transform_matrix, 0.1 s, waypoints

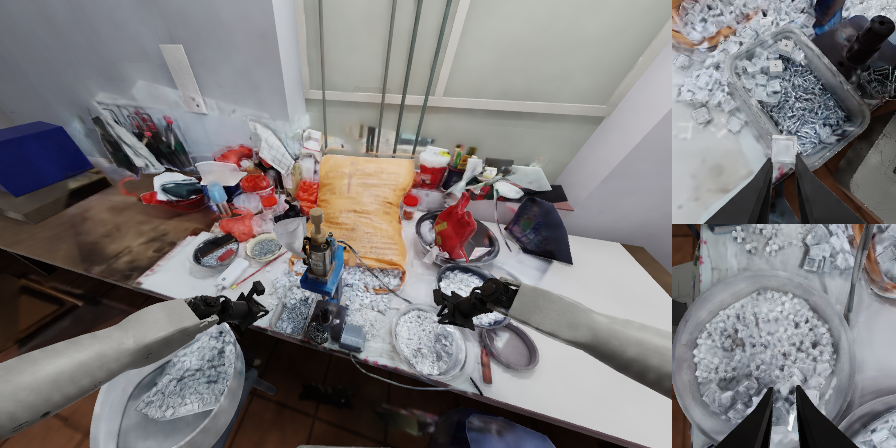R 477 -281 117, 7 43 -90, 97 -24 -4, 19. L 493 320 112, 38 -50 -78, -74 -66 6, 19. Base. Camera 159 58 833, 74 2 -67, 2 -100 -1
right matrix: 0.229 0.971 0.069 0.477 0.872 -0.236 0.430 -0.281 0.434 -0.038 -0.900 0.117; gripper: 0.019
left matrix: 0.549 -0.745 0.379 0.493 -0.557 -0.665 -0.499 0.320 0.623 0.063 -0.780 0.112; gripper: 0.019
base: 0.000 0.000 0.000

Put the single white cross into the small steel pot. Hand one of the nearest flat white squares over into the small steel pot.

right matrix: 0.325 0.936 0.135 0.441 0.830 -0.350 0.433 -0.315 0.453 -0.029 -0.891 0.114; gripper: 0.000
left matrix: 0.518 -0.772 0.368 0.472 -0.570 -0.632 -0.524 0.309 0.637 0.062 -0.768 0.121; gripper: 0.000
